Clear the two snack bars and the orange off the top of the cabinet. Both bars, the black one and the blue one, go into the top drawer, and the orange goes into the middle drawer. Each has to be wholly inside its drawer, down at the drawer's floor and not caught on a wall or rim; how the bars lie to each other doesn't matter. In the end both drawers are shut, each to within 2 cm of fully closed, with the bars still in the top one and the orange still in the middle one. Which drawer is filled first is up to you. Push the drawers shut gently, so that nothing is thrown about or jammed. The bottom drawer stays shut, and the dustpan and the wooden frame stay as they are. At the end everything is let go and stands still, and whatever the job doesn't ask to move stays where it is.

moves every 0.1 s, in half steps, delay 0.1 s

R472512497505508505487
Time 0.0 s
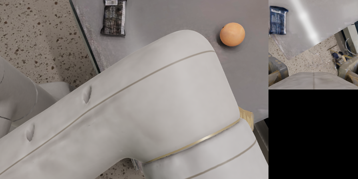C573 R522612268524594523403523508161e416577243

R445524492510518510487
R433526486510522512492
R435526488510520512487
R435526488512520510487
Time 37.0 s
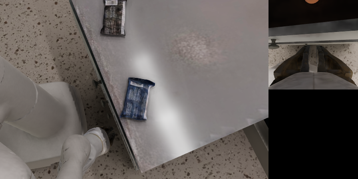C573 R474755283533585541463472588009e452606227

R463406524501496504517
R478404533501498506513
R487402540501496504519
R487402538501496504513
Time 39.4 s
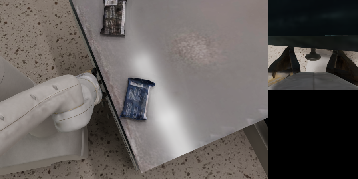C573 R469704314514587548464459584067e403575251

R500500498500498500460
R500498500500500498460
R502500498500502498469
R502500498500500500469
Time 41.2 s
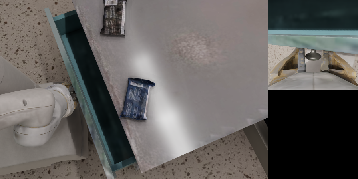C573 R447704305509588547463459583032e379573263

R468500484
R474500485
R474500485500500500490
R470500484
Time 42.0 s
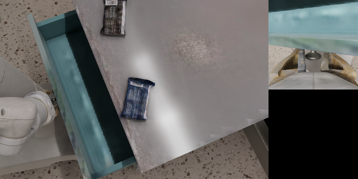C573 R435704300506589546463459584032e368573274

R491500492
R491500494
R489500494
R489500492
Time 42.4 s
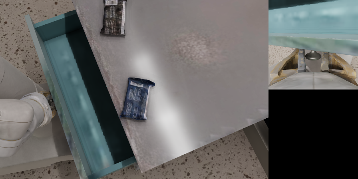C573 R433704299506589546463459584032e366573277

R493500495
R497500495
hold
hold
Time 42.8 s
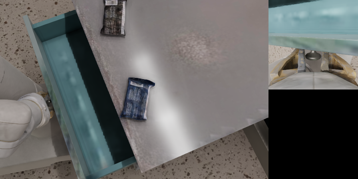C573 R432704299506589546463459584032e365573278

hold
R501498496498500502529
R501498496498500502529
R506456479500500500523
R509416463502500500505
R521400453
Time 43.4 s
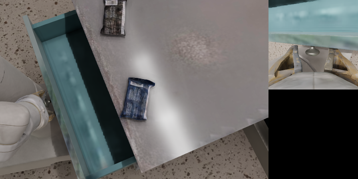C573 R432698295505589546464459584058e362573279

R523400453
R542408461494500497500
R561416466493500495500
R574422475491498494500
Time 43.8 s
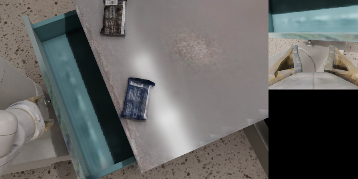C573 R439679286506590543464462585059e354575281

R579430478491500496500
R578434484492494497500
R572436485493488495500
R561444489493476493511
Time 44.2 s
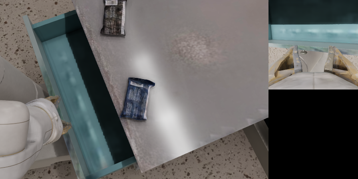C573 R454663281509592537460469587059e359574272

R552450491493466493511
R552454493493464493513
R552456495494464491508
R555464500494464491512
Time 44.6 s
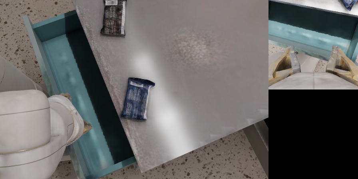C573 R466653279507594534439478576074e368574263

R558470504493464493508
R557482512493464493508
R556490516493464493505
R557498521493464493507
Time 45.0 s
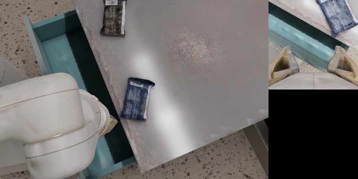C573 R478647279506595530420487558086e380574254

R560504525493464493505
R556510526495466493507
R548512525495472495505
R539510521494478497500
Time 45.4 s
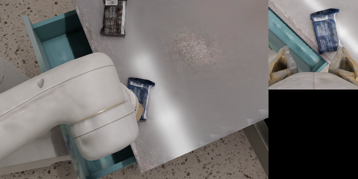C573 R490647283505596527407495537094e393575248

R522506514498486498500
R518506511498490498505
R521504510496490497505
R520504512498488500500
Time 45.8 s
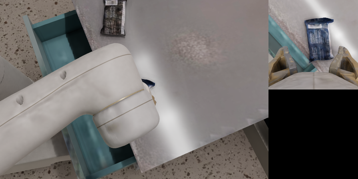C573 R495648285505596526404498529097e399575247

R514504511498490500500
R511506508498492500500
R509504506498494500500
R509502506498494500500
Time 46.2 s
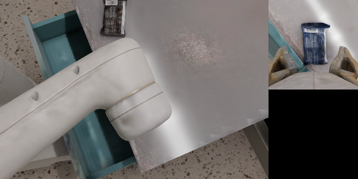C573 R498649287505597525402499522099e404576245

R509502506
R509502506498496500500
R509502506498494500500
R503502505
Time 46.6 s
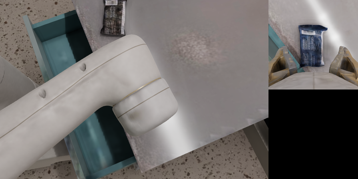C573 R500649288505597524402500518099e406576245

hold
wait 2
R500524502
R499548504
R498544502
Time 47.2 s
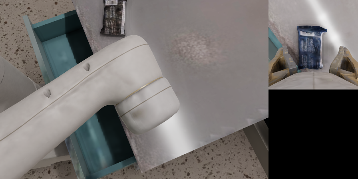C573 R501653289505597524401501517099e407576245

R498532500
R500516500500502500460
R498506500500502500460
R498500500500500500460
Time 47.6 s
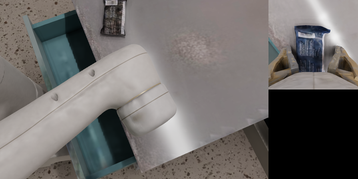C573 R501658289505597524402501517076e408577245

R496502499500500502460
R496504499500500502460
R496504499500500502460
R498504500500500502460
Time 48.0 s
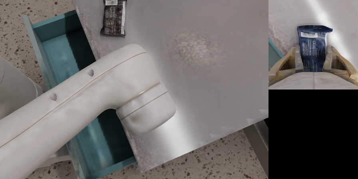C573 R501657289505597524402501517050e408577245

R498504500500500502460
R498488500
R498470500
R504442503
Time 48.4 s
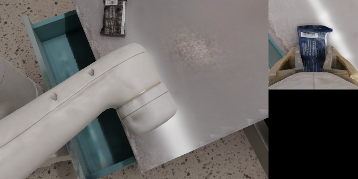C573 R500657289503597524401499517050e408577245

R504424503
R504450503
R506480503
R504494503
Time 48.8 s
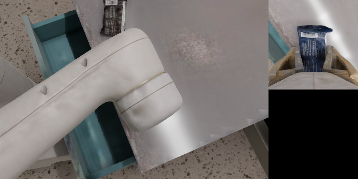C573 R500647289503597524402499517050e407576245

R504494503
R504494503
R504494503
R502494500
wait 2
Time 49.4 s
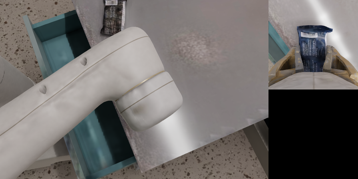C573 R500647289504597524402500517050e406576245

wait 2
R476498498500516500490
R452496497500530500490
R440494493498534500490
R440492493498536498490
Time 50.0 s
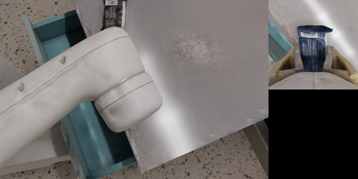C573 R494646289507597524405499532050e398575248

R438494495498536498490
R438494495498536500490
R440494493498536500490
R440494493498536500490
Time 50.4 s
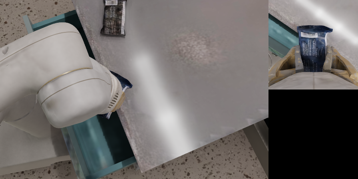C573 R482645287513597521417500556050e380574255

R440494493498536500490
R442496496498536498490
R448502497498536498490
R452510497498536500490
